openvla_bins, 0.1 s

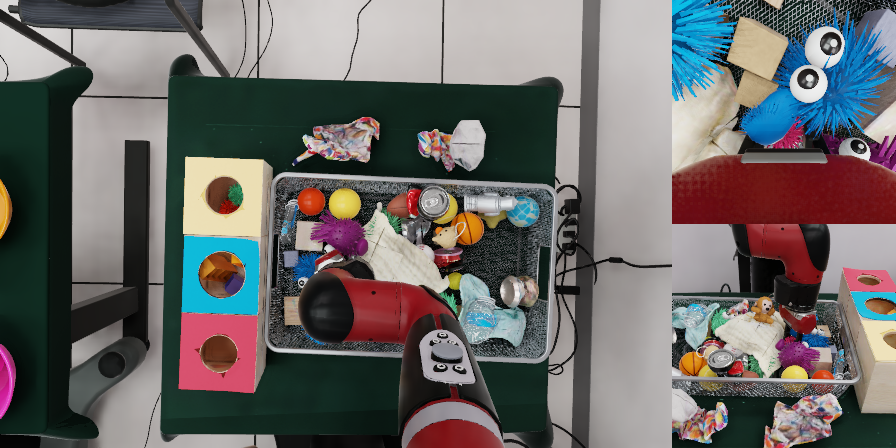R 15 92 1000, 11 -8 99, -47 -88 -2, 33. Camera 1031, 1 1 -100

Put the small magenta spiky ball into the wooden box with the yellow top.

128 128 128 128 128 128 162
